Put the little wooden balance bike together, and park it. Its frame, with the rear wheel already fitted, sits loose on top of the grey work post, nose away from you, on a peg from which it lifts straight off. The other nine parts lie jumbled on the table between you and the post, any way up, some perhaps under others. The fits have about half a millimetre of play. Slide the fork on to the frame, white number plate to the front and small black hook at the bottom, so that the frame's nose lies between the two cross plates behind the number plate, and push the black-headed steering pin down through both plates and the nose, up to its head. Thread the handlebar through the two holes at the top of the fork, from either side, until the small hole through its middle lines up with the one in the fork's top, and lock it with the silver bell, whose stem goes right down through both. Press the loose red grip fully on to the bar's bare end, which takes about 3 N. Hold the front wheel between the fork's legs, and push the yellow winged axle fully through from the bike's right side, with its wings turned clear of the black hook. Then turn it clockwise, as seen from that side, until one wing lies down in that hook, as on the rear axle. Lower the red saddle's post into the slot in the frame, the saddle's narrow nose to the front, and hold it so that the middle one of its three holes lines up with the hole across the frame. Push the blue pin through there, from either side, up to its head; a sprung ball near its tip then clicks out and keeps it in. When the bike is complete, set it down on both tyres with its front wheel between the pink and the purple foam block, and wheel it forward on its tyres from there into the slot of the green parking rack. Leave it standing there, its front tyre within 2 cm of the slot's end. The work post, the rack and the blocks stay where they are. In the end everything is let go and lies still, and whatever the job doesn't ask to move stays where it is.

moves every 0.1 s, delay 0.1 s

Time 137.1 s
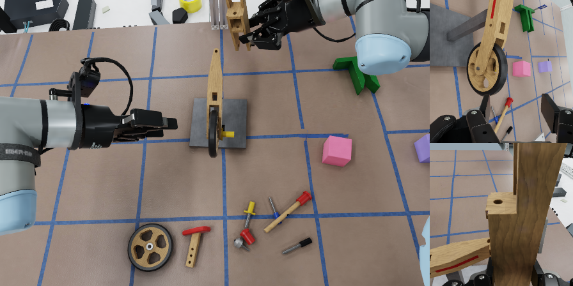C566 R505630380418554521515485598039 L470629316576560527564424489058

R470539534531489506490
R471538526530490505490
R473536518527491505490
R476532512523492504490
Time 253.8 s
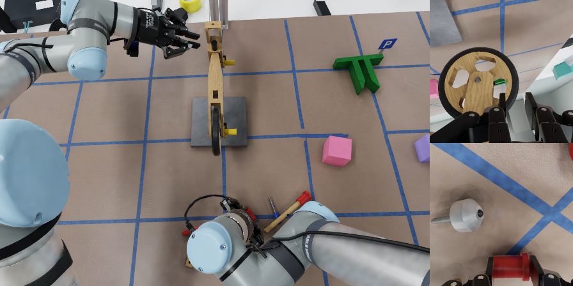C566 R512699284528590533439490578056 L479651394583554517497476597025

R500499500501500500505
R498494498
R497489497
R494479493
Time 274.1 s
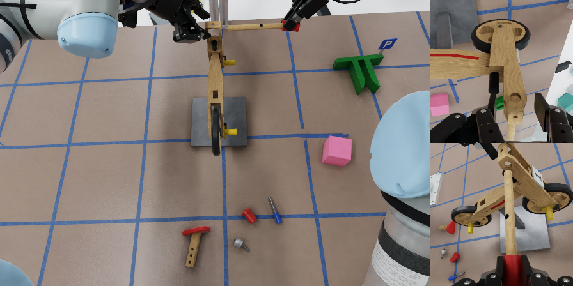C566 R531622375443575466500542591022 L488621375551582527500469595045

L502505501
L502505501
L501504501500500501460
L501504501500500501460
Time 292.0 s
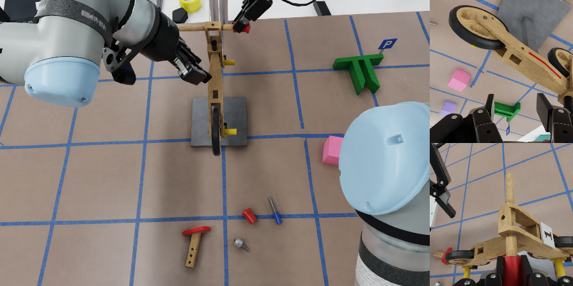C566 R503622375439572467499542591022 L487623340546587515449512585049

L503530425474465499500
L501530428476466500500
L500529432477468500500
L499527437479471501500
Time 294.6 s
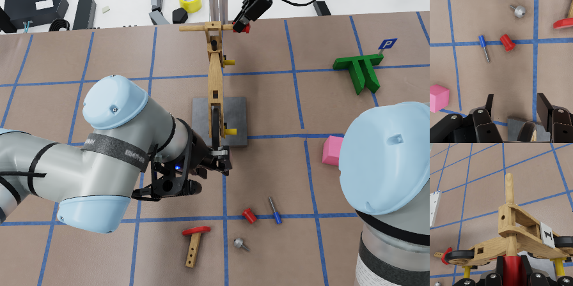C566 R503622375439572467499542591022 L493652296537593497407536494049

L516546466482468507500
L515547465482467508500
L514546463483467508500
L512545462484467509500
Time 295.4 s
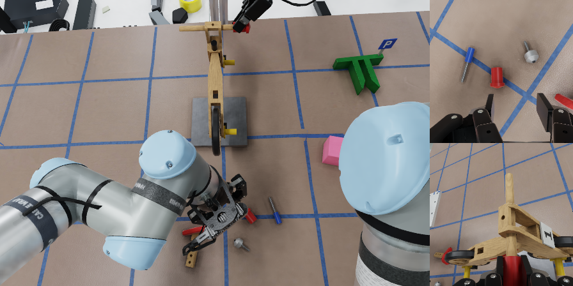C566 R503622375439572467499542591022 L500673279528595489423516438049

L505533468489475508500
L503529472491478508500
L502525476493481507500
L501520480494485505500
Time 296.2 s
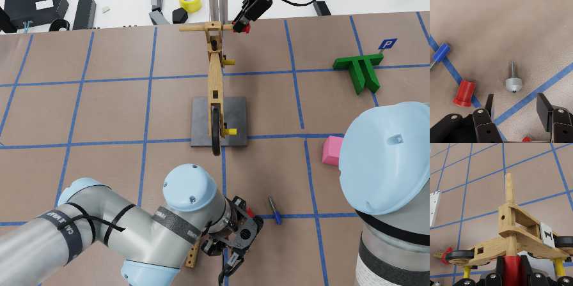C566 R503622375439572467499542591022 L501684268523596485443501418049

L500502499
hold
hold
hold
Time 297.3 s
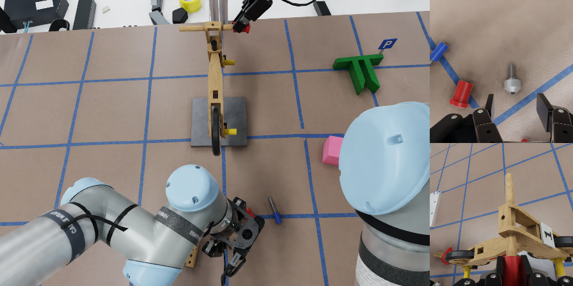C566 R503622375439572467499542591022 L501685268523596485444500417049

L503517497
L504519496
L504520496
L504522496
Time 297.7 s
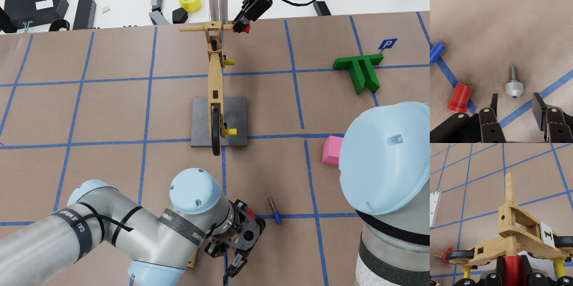C566 R503622375439572467499542591022 L502689268522596485444500417040

L503519496
L503519496
L503520496
L503518496
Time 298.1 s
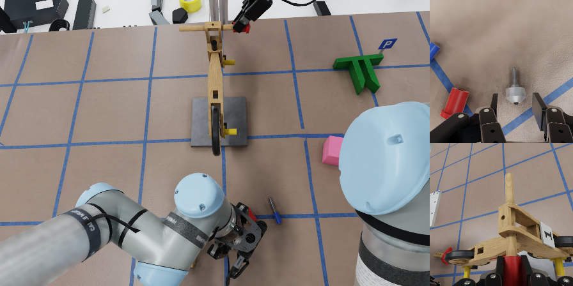C566 R503622375439572467499542591022 L503693267522596485444500417040

L503517496
L502514496
L502511497
L501509497
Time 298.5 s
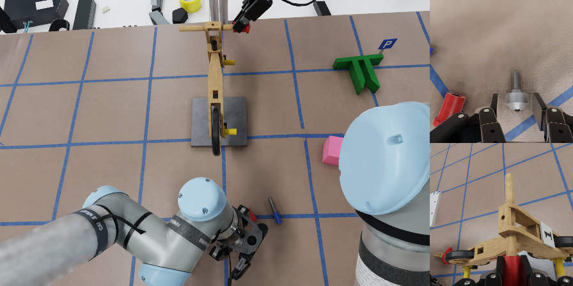C566 R503622375439572467499542591022 L504697267522596485444500417040

L501507498
L500505498
L500503498
L500502498500500500460
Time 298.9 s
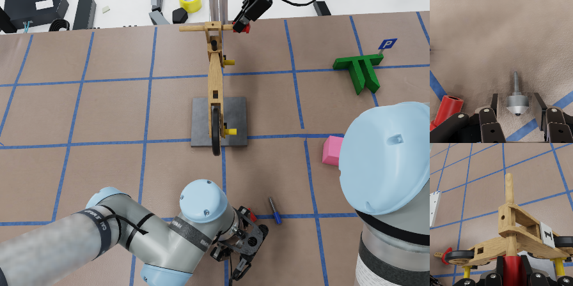C566 R503622375439572467499542591022 L505698266522596485444500417040

L499501499500500500460
L499501499500500500460
hold
L499501499500500500475
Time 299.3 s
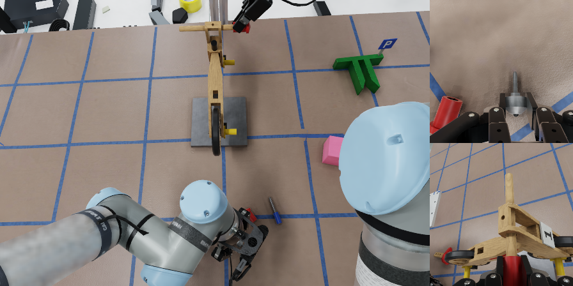C566 R503622375439572467499542591022 L505699266522596485444500417024

L499500499500500500477
L499500499500500500477
L499500499500500500477
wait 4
L499493499
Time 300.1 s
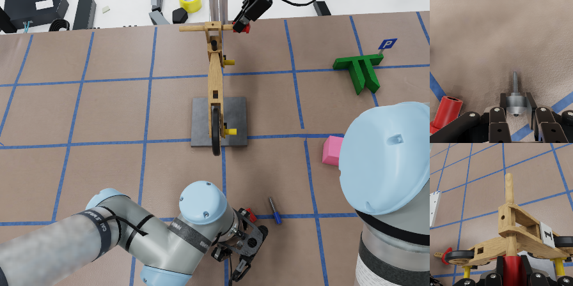C566 R503622375439572467499542591022 L504699266523596485444500417024

L499486499
L500464500
L501442501
L497434509503507497490
L493432515506513494490
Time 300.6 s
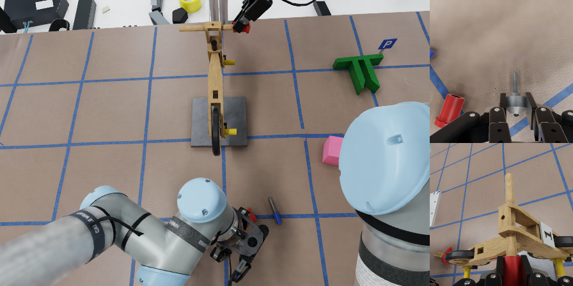C566 R503622375439572467499542591022 L504690266522596485444500417024

L487435524509520491490
L483438531512523490490
L479440537513526489490
L476441541514526488490
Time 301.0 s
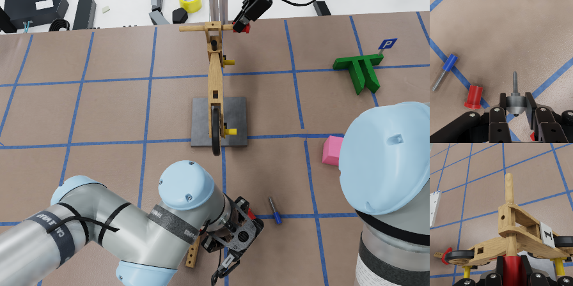C566 R503622375439572467499542591022 L501675272527596488431510428024

L474442544514527488490
L473442546514527488490
L471442549514527488490
L470441551514527488490
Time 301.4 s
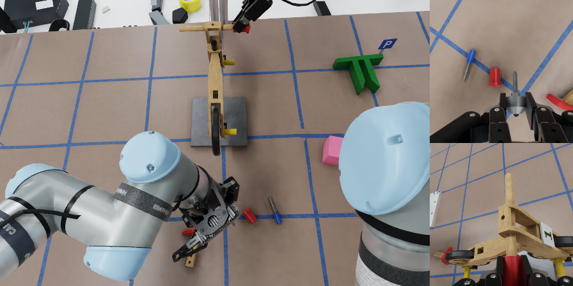C566 R503622375439572467499542591022 L495662282534594492419525447024

L469441552514527488490
L468441554514527488490
L467441555514527488490
L466441556514527488490
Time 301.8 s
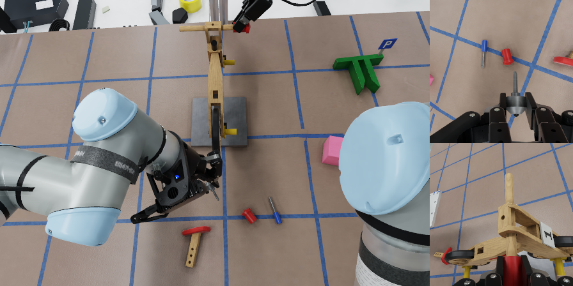C566 R503622375439572467499542591022 L487648295541591493412538470024

L465441557514528488490
L465441558514528488490
L464442559514528488490
L464442560514527488490
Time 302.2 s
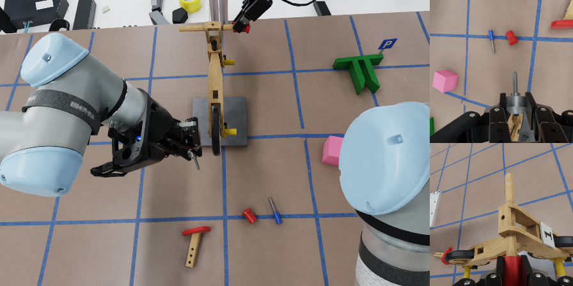C566 R503622375439572467499542591022 L479634308549587493413548496024

L472455546510520490490
L480469532507514493490
L488482518504508496490
L494490509502504498490
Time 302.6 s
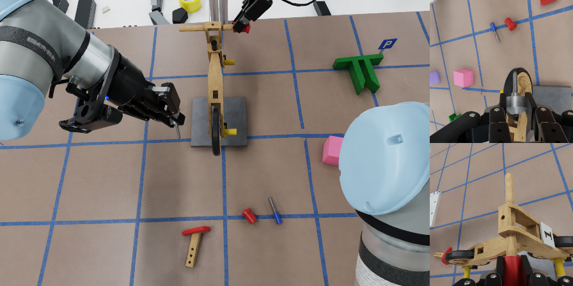C566 R503622375439572467499542591022 L473625319554584491417554514024

L497495504
L499497502
L499498501
hold
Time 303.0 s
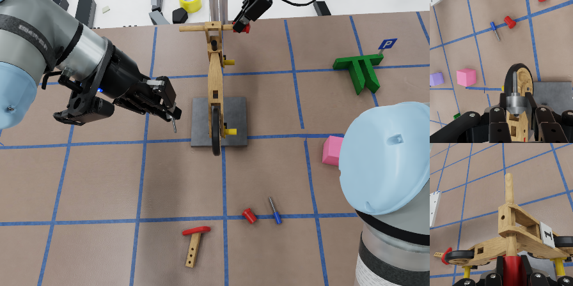C566 R503622375439572467499542591022 L472623320554584491418555516024

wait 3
L501500501501500500490
L503499505503503499490
L505497512507506497490
L509495519511511495490
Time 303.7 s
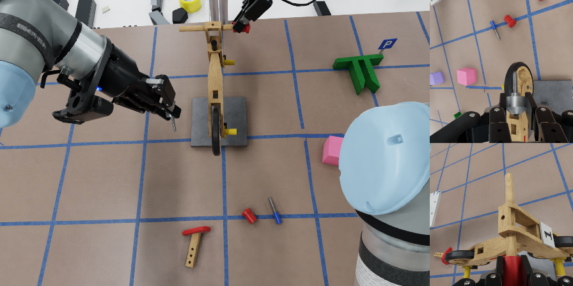C566 R503622375439572467499542591022 L472623320555583492418555517024

L512492528516516493490
L515490536521520492490
L518488543525524491490
L520486548530527490490
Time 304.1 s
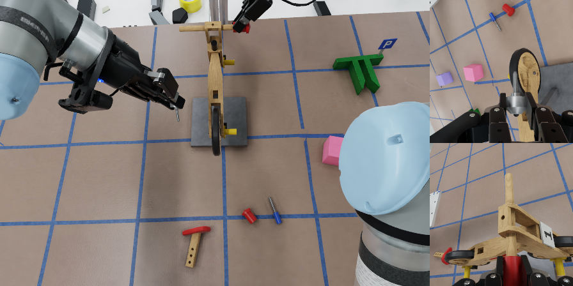C566 R503622375439572467499542591022 L475621327559581496425556536024

L522484553533530489490
L523483555537532489490
L523482557539533489490
L524482557542533489490
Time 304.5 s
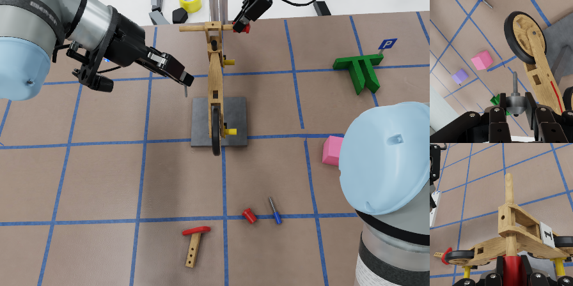C566 R503622375439572467499542591022 L480617340565576502443547567024

L524482557543533490490
L523482555544533490490
L522483552543531491490
L521484549543530492490
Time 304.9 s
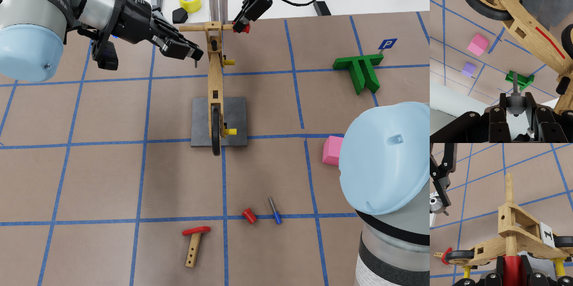C566 R503622375439572467499542591022 L485613354573567509468522592024

L519485545541527493490
L517486540538525494490
L515488535534522495490
L513490529530518496490
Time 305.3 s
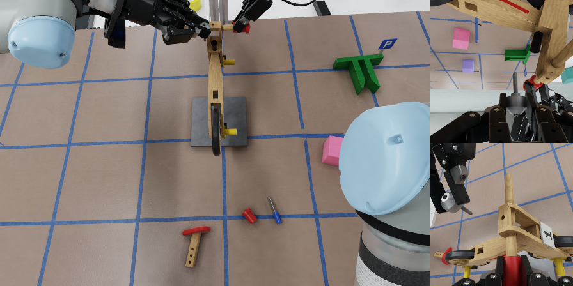C566 R503622375439572467499542591022 L490609365579559513490491599024

L511492523524515497490
L508495516518510498490
L506497510511507499490
L504499506507504499490
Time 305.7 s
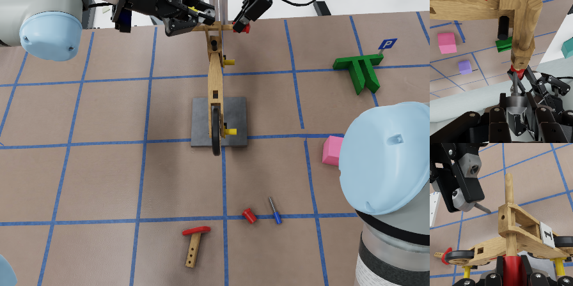C566 R503622375439572467499542591022 L492607370582555515501473596024

L503500503504502500490
L502500501
hold
hold
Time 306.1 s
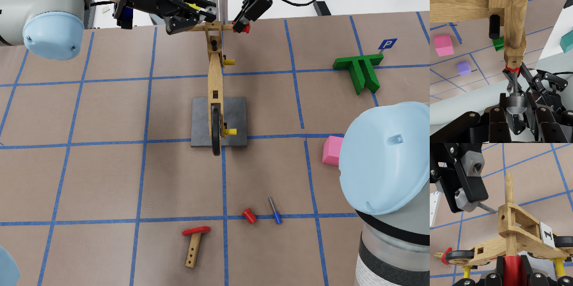C566 R503622375439572467499542591022 L492607371583554515503469595024

hold
hold
hold
hold
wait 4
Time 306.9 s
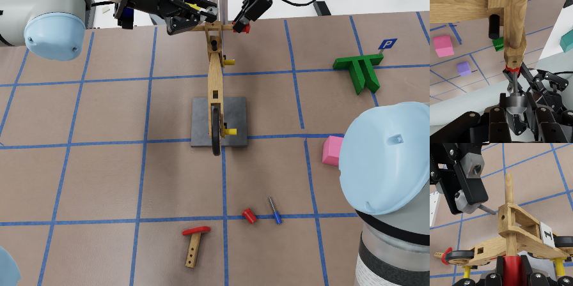C566 R503622375439572467499542591022 L493607370583554515503469595024

R501500500
R502500500
R502500500
R502500500
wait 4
L500500501
L500501501
L500502501
L500503501
L500503501
L500504501
L500505501
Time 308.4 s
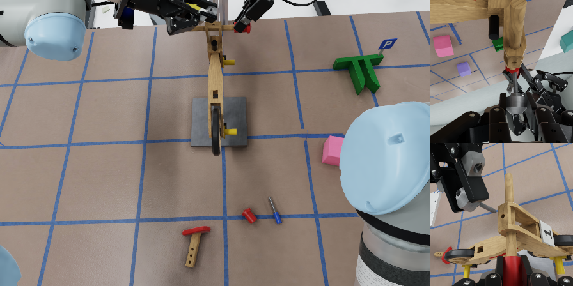C566 R504622375439572466499542591022 L493608371583554515503469595024

L500505501
L500505501
L500505501
L500505501
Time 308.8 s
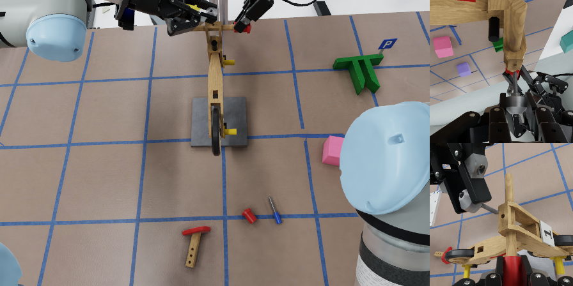C566 R504622375439572466499542591022 L493608371583554515503469595024

L500505501
L500505501
L500505501
L500505502
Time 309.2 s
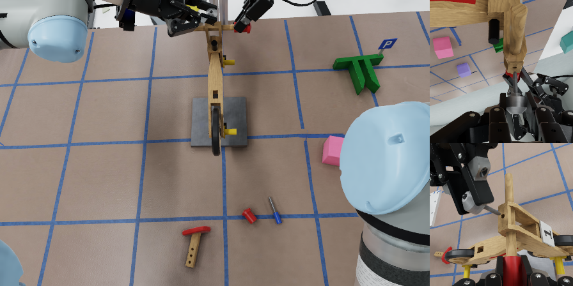C566 R504622375439572467499542591022 L493609371583554515503469595024

L500505501
L500505501
L500506501
L500506501
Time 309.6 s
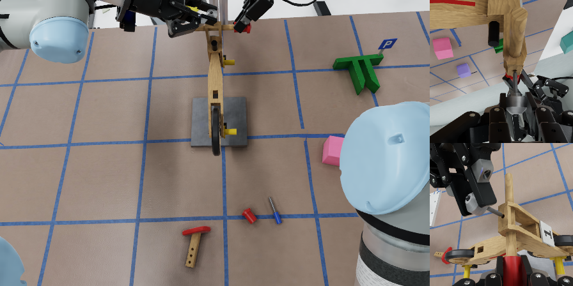C566 R504622375439572467499542591022 L493610371583554515503469595024

L500506501
L500505501
L500505501
L500505502
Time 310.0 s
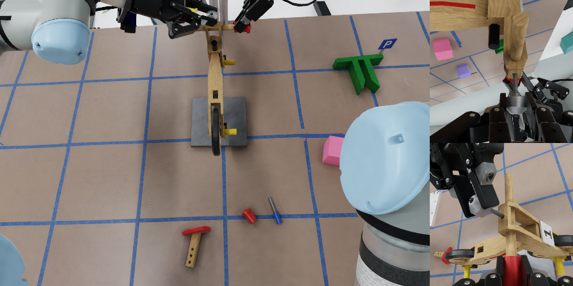C566 R504622375439572467499542591022 L493611372583554515503469595024

L500505502
L500505502
L500505501
L500505501
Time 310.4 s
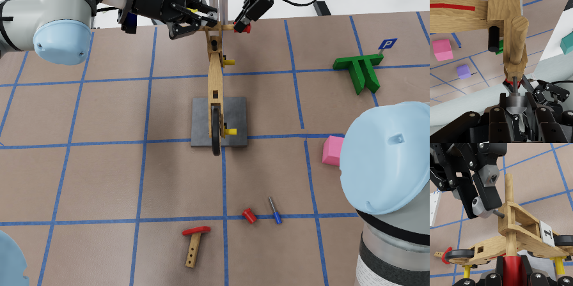C566 R504622375439572467499542591022 L493612372583554515503469595024

L500505501
L500506501
L500506501
L500506501
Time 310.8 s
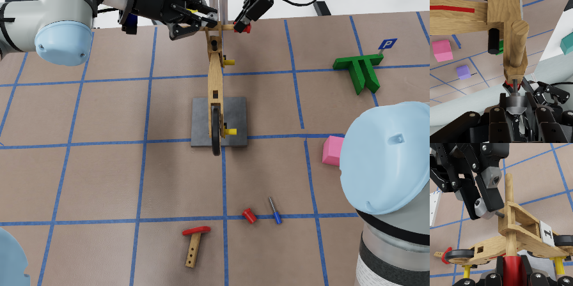C566 R504622375439572467499542591022 L493613372583554515503469595024

L500506501
L500506501
L500505501
L500505501
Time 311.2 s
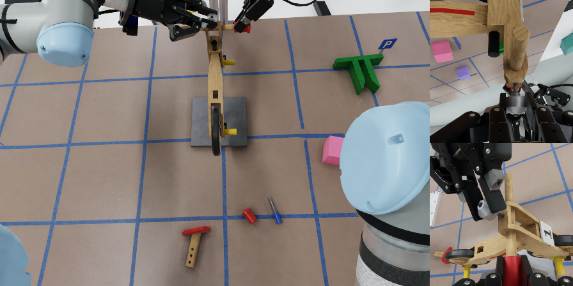C566 R504622375439572467499542591022 L493614373583554515503469595024

L500505501
L500505501
L500506501
L500506501
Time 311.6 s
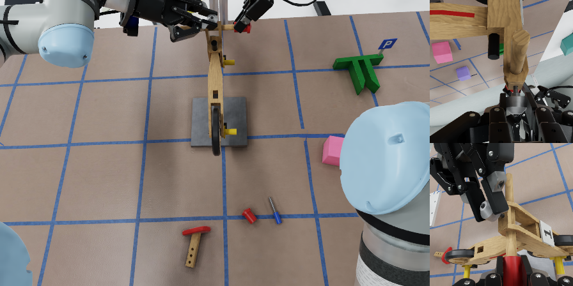C566 R504622375439572467499542591022 L493614373583554515503469595024

L500506501
L500505501
L500505501
L500505501
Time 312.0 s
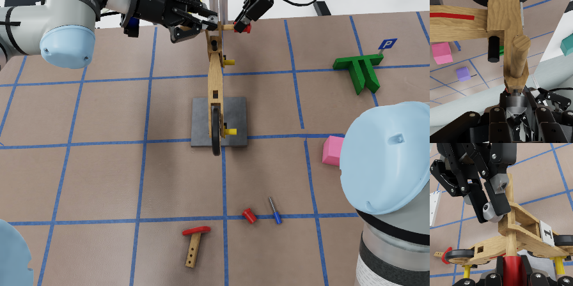C566 R504622375439572467499542591022 L493615373583554515503469595024

L500505501
L500505501
L500504501
L500503501
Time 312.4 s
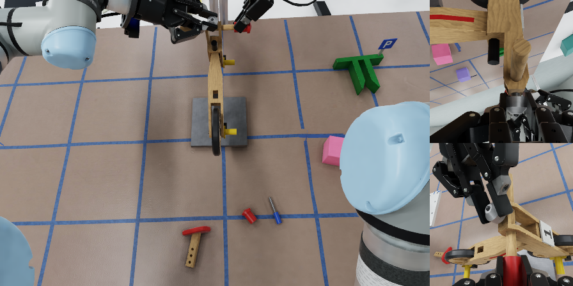C566 R504622375439572467499542591022 L493616373583554515503469595024

L500503500
L500503500
L500502500
L500502500
L500502500
L500502500499500500523
L500502500499500500523
L500502500499500500523
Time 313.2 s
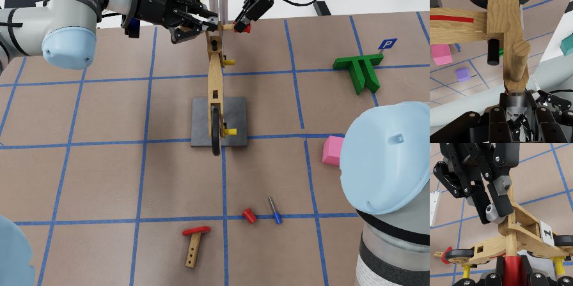C566 R504622375439572467499542591022 L493616373583554515503469595024

L499502500499500500523
L499501500500500500516
hold
L495497499
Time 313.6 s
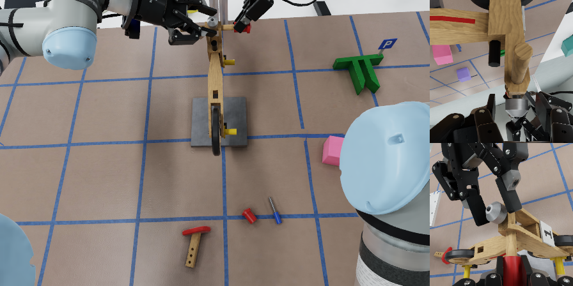C566 R504622375439572466499542591022 L492617374583554515503470595047

L490493498
L473482495
L457470492
L461472492
L471477494
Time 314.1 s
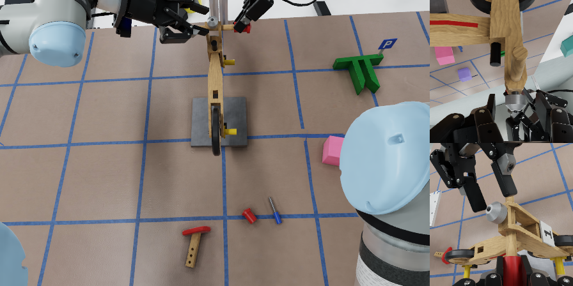C566 R504622375439572466499542591022 L485613372583554515503470595047

L483485496
L492491498
L496494499
L498496499
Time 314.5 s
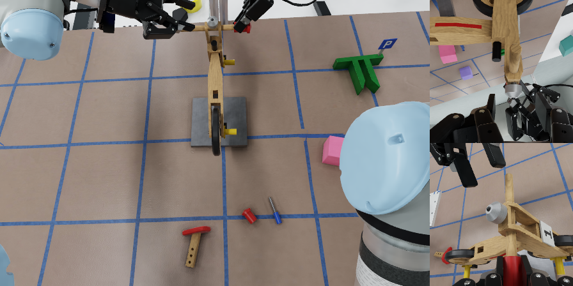C566 R504622375439572467499542591022 L481610372583554515503470595047

L500497499
L500498499
hold
hold
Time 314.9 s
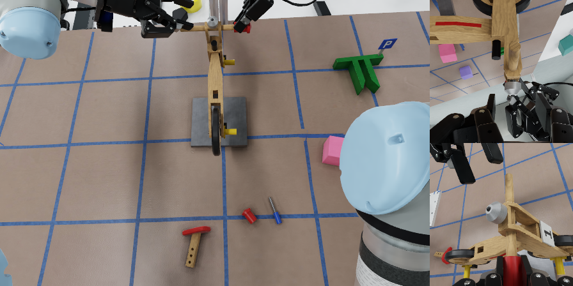C566 R504622375439572467499542591022 L481609371583554515503469595047

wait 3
L501502499499500500500
L502503496496499500500
L504504492492497500500
L507506485488495501500
L510508479483493502500
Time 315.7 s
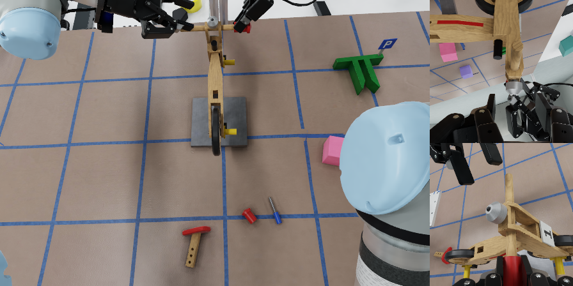C566 R504622375439572467499542591022 L482610370583554514501473596047

L512510472479491502500
L514512466474489503500
L515515460471486503500
L516517454467484504500
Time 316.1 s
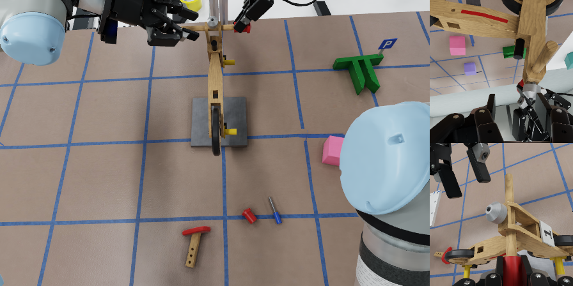C566 R504622375439572467499542591022 L484612364581558510494491599047

L516518449465482505500
L516520445462481506500
L515521441461479508500
L514522438460478509500
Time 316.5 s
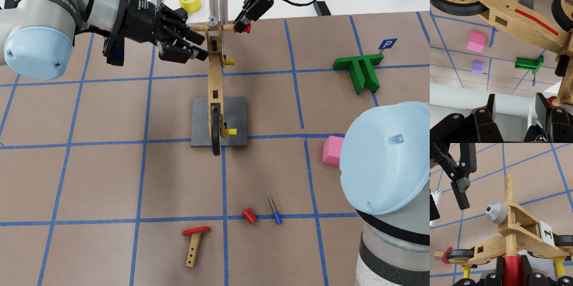C566 R504622375439572467499542591022 L488617351577564504479520596047

L513523436459477510500
L511523434460476511500
L510524433460476512500
L508524433461475513500
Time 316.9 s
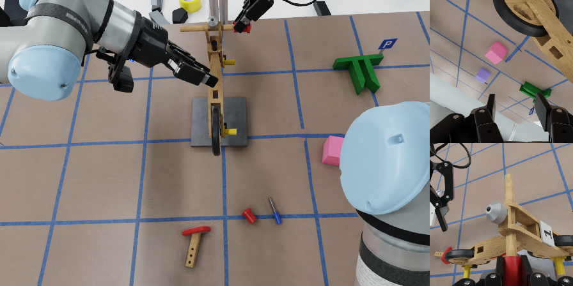C566 R504622375439572467499542591022 L491622336572570496459547578047

L506523434463475514500
L504523435465476514500
L502522438467477515500
L500520441470478514500
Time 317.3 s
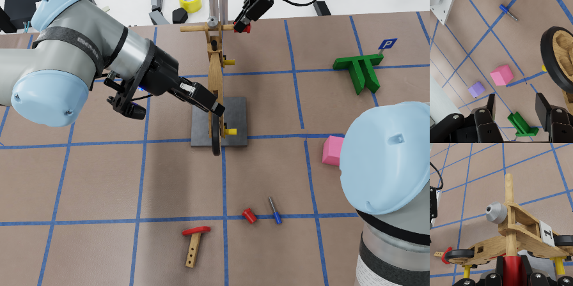C566 R504622375439572467499542591022 L493628320565575487439562550047

L499519445472479514500
L498517450476481513500
L498515456479483512500
L498513462482486511500
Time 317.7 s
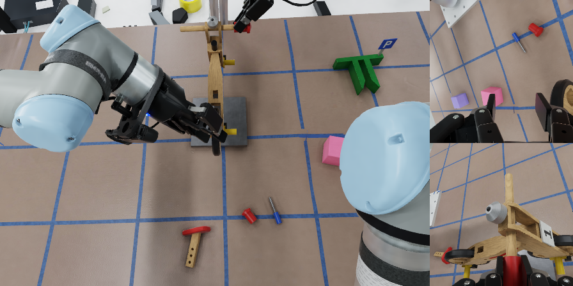C566 R504622375439572467499542591022 L493633308559578481426563524047

L498510470486489509500
L498507478490492506500
L498505486494495504500
L499503492497497502500
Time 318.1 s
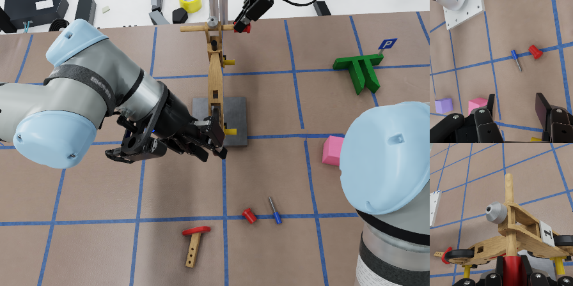C566 R504622375439572467499542591022 L492635301556580477420559510047

L499501495
L500500497
hold
L501502499499499501500
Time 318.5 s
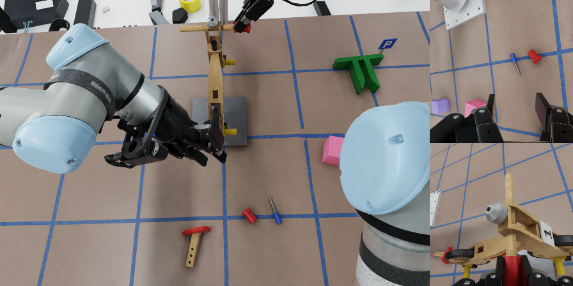C566 R504622375439572467499542591022 L492635300556580477420559509047

L503508499497497503500
L507518499493494505500
L511530498489490508500
L516543496485486511500
